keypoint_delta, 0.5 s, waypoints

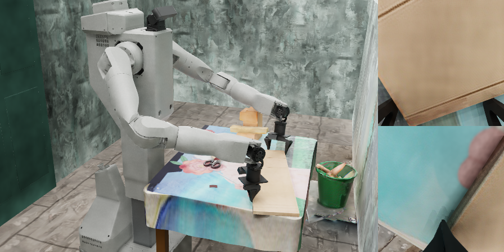R 256 861 1487, -3 100 1, 95 3 32, 0. L 465 868 1992, -8 98 -17, -85 2 53, 90. Base. Head 0 54. Camera 883, 0 34 94, 100 0 0

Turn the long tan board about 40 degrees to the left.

R561499461503500496501499501 L459499493505502478513499514
